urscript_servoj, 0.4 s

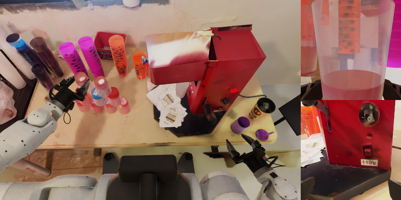R joints -135 -79 144 -111 28 5 64, 249 -398 155, 89 37 -27, 37 -93 -4, 80. L joints 86 8 -57 -110 94 24 7, 495 312 303, 91 -41 -12, 41 91 0, 57. Camera 1 -8 1015, 47 1 -88, 0 -100 -1
servoj([-2.3522, -1.3844, 2.5143, -1.9316, 0.4957, 0.0804, 1.1131]) # right
rq_move(0) # right
servoj([1.4952, 0.1431, -0.9876, -1.9159, 1.6430, 0.4178, 0.1178]) # left
rq_move(73) # left

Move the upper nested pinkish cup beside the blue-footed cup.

servoj([1.5076, 0.1141, -0.9895, -1.9014, 1.6679, 0.4208, 0.1118]) # left
rq_move(108) # left
